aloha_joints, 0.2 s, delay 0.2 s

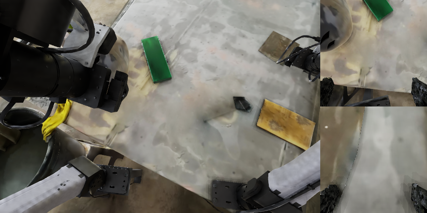R joints -28 128 87 -17 -6 -3, 481 -467 10, 51 -16 -84, -38 -92 -6, 88. L joints -26 63 82 -84 -4 -10, 200 150 270, 41 -10 -91, -25 -97 -1, 93. Camera 53 0 552, 36 9 -93, 11 -99 -6
[-0.448, 1.099, 1.426, -1.466, -0.078, -0.179, 0.99, -0.490, 2.227, 1.523, -0.299, -0.108, -0.053, 0.94]

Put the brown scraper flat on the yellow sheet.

[-0.448, 1.099, 1.426, -1.466, -0.078, -0.179, 1.00, -0.511, 2.230, 1.515, -0.301, -0.122, -0.062, 0.93]
